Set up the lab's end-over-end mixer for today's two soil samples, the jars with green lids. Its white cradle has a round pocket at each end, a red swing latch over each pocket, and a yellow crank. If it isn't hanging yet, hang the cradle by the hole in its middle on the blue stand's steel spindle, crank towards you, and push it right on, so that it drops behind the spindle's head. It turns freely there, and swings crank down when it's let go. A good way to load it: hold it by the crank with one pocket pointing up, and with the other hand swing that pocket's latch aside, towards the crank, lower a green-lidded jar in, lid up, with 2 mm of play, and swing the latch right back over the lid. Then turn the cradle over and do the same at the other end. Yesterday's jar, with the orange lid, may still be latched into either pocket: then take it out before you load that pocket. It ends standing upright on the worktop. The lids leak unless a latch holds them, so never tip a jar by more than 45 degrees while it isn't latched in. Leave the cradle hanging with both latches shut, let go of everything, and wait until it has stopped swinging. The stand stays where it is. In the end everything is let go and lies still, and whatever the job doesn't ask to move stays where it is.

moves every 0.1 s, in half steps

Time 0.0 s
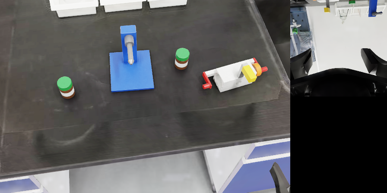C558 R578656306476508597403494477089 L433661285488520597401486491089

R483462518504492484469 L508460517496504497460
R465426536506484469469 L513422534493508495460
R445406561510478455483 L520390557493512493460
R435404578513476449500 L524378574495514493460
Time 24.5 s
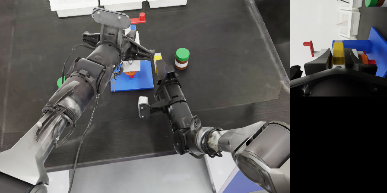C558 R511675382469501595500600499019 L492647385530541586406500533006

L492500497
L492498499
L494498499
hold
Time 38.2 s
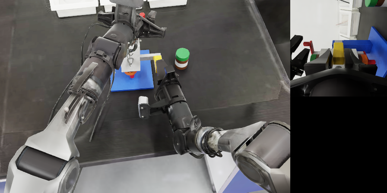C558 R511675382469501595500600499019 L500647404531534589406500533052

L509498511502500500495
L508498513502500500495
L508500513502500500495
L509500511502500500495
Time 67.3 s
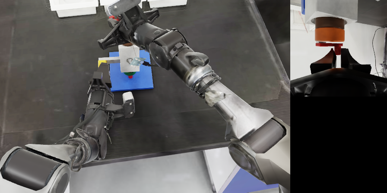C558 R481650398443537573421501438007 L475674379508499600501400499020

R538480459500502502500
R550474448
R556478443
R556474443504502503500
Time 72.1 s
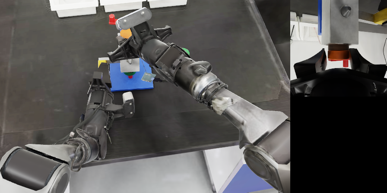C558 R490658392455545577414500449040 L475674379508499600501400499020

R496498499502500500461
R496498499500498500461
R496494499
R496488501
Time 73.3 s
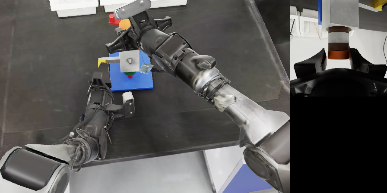C558 R490650393455546577414501449040 L475674379508499600501400499020

R500460500
R500462500
R500466500
R500470500
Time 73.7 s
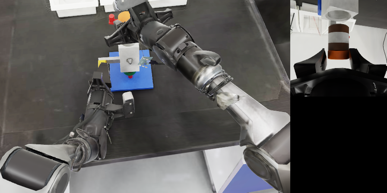C558 R489644393455545577414500449040 L475674379508499600501400499020

R528488490498498500490
R555504481496496497490
R574508478
R583498483
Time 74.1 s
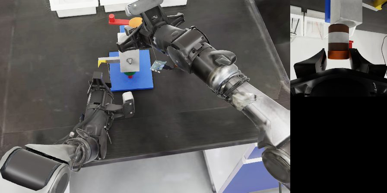C558 R498646388455549575415501448040 L475674379508499600501400499020

R583494483
R579498483505502505490
R580510491503506505490
R579522501503510505490
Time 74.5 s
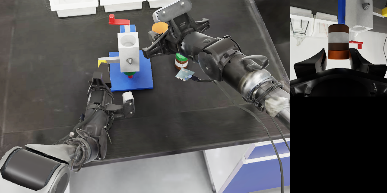C558 R512646385455547576414501449040 L475674379508499600501400499020

R578530509503512505490
R574538518502514502490
R573544526502514502490
R571546530500516502490
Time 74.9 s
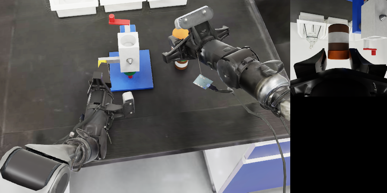C558 R524652386461547579411502455040 L475674379508499600501400499020

R571548530500516502490
R570550532499516504490
R570554532499516504490
R572558534500516502490
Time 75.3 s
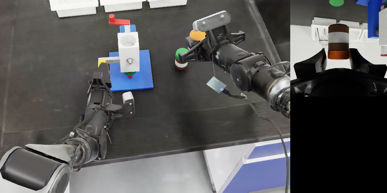C558 R536657390467545583407502462040 L475674379508499600501400499020

R572566534498516502490
R570572534498516502490
R572574532498516502490
R572572532498516502490
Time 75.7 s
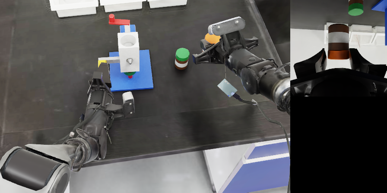C558 R547665394474545585405502470040 L475674379508499600501400499020

R572570532498516502490
R572570532498516502490
R573574530499516504490
R559564524499514504490
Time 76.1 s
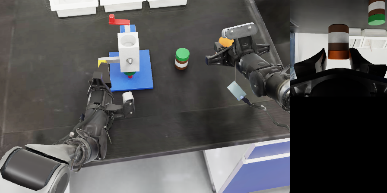C558 R558673398481545587403502477040 L475674379508499600501400499020

R550570521499512504490
R540572518498510502490
R530562514498508502490
R521562509498506502490
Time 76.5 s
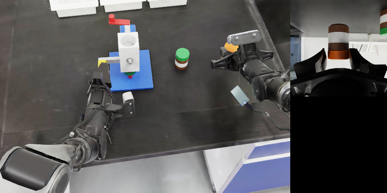C558 R563680400483545588402501481040 L475674379508499600501400499020

R515558506
R511556506
R512550504
R512544504
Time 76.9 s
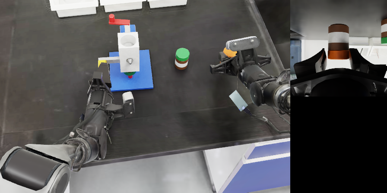C558 R564686401483544588402501481040 L475674379508499600501400499020

R512540504
R512536504
R512538502
R512538502
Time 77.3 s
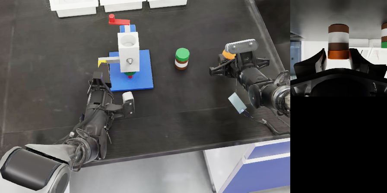C558 R564689401483544588402501481040 L475674379508499600501400499020

R512538502
R512532502
R512526502
R512522502
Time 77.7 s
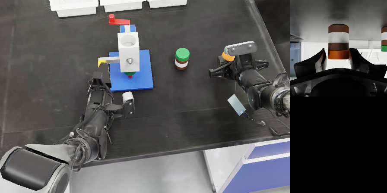C558 R564691401483544588402501481040 L475674379508499600501400499020

R512522502
R512520502
R510518499
R506510499
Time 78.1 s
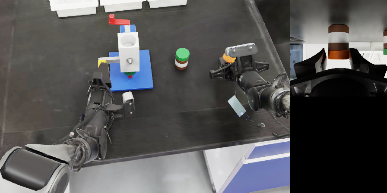C558 R565693401484545588402501482040 L475674379508499600501400499020

R502504500
hold
hold
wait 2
R500498500500500500521
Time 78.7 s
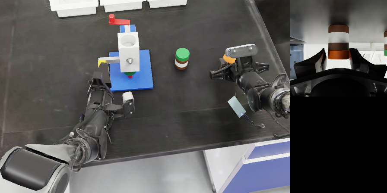C558 R565693401485545588402500483041 L475674379508499600501400499020

R500498500500500500521
R500498500500500500518
hold
hold
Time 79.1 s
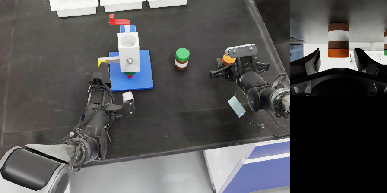C558 R565693401485545588402500483059 L475674379508499600501400499020

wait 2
R501482490
R503462480
R504446470
R505442466
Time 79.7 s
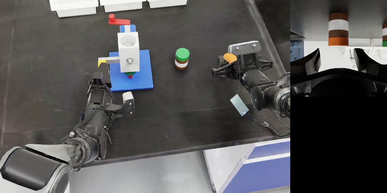C558 R565688399485544589402500483059 L475674379508499600501400499020

R459468476498488500506
R415496488496476499506
R379514496494468501500
R359518499496464499500
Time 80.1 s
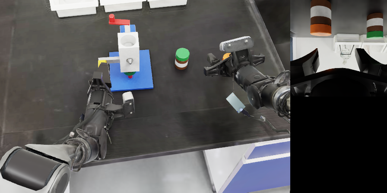C558 R554682398475543587404500472065 L475674379508499600501400499020

R359524499496466499500
R363528499496466497500
R407524497496478497500
R454518496496490499500
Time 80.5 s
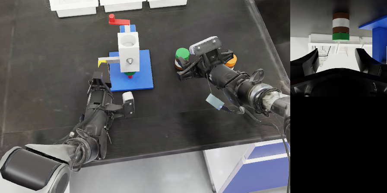C558 R534685398461543581410501456065 L475674379508499600501400499020

R486514496
R496510499
R496508499
R496510499
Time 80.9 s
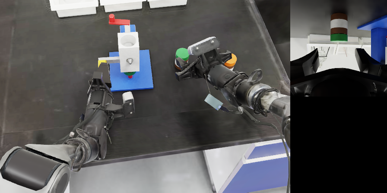C558 R534685398460544581410500456065 L475674379508499600501400499020

R496508497
R496506497
R496502497
hold
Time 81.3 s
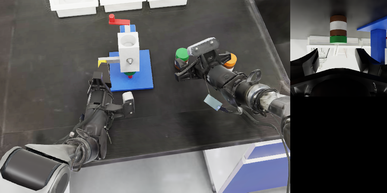C558 R534686397461544580410500456065 L475674379508499600501400499020

hold
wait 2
R494512511
R489524521
R492522517
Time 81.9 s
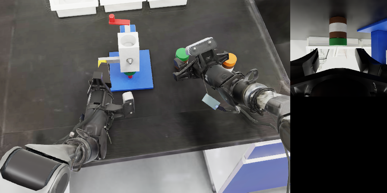C558 R533687399460544580410500456065 L475674379508499600501400499020

R492520517
R492516517
R494510517
R494510515
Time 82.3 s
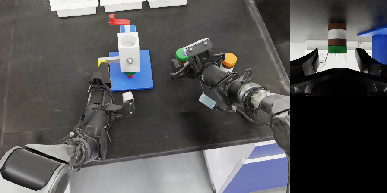C558 R531692402460545580410500455065 L475674379508499600501400499020

R494506515
R494502513
R494502513
R494500513
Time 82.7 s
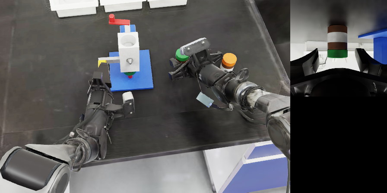C558 R530694404460545580410500456065 L475674379508499600501400499020

R494500515
R497496510
R497494506
R500492502
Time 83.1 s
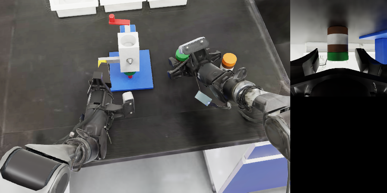C558 R529695405461545580410500456065 L475674379508499600501400499020

R500492502
R500490500502498500460
R500490500502498500460
R500492502502498500460
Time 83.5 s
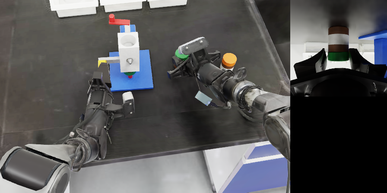C558 R529695405460545580411500455039 L475674379508499600501400499020

R502492502502500500462
R502492502502500500461
R502492502500500500461
R502492502
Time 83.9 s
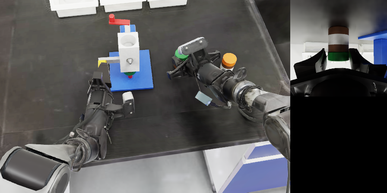C558 R529695405460545579411500455040 L475674379508499600501400499020

R502492502
R504494503
R502494502
R502494502
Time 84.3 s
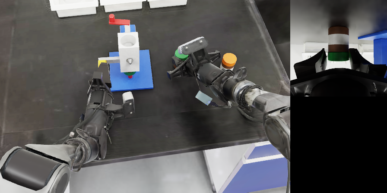C558 R529695405460546579411500455040 L475674379508499600501400499020

R502494502
R502494502
R502496500
R500494500
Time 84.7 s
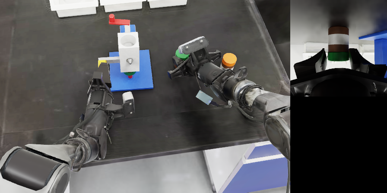C558 R529695405460546579411500455040 L475674379508499600501400499020

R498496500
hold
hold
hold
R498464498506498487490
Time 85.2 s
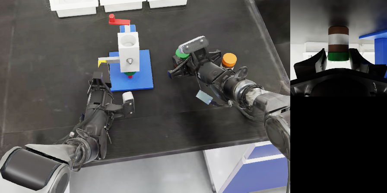C558 R530694405460546580411501455040 L475674379508499600501400499020

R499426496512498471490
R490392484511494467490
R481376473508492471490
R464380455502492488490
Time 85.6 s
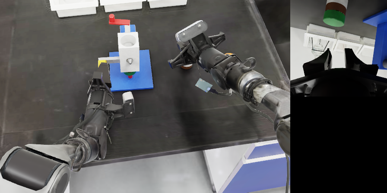C558 R530677405465546582413516454022 L475674379508499600501400499020

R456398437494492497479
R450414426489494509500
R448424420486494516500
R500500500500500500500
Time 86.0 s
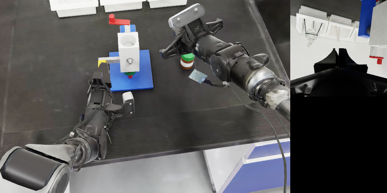C558 R521653394460543581414512451000 L475674379508499600501400499020

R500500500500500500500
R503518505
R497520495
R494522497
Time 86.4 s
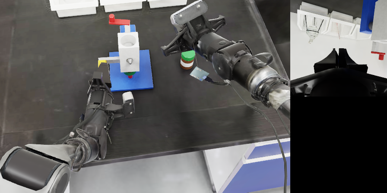C558 R522652395460541582413512452000 L475674379508499600501400499020

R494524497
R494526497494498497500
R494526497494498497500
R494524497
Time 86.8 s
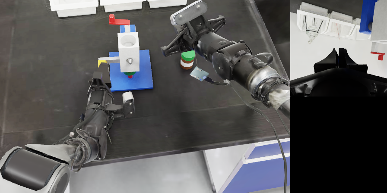C558 R522652395460542582413512451000 L475674379508499600501400499020

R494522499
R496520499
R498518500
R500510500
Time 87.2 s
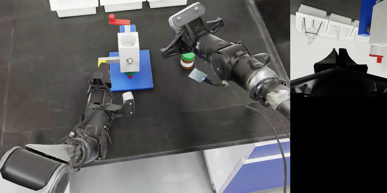C558 R522654395460543581414512451000 L475674379508499600501400499020

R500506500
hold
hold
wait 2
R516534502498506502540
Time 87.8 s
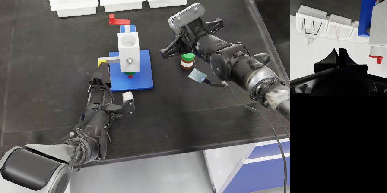C558 R522655394460544581414512451006 L475674379508499600501400499020

R530568504495510505540
R541592508493512507540
R550598515495514509534
R552592515497514510520
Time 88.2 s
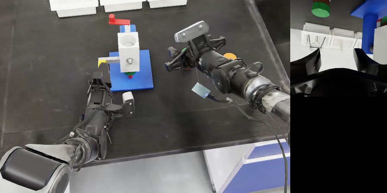C558 R527671394464548580411507456061 L475674379508499600501400499020

R550588515498516512507
R548586515499514510500
R548588515501514510500
R537556513501512510500
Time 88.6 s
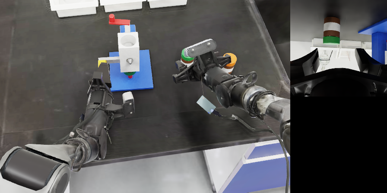C558 R535688395468549581407502462065 L475674379508499600501400499020

R521520509503506506500
R511494510503504505500
R507486509503502505500
R507486507
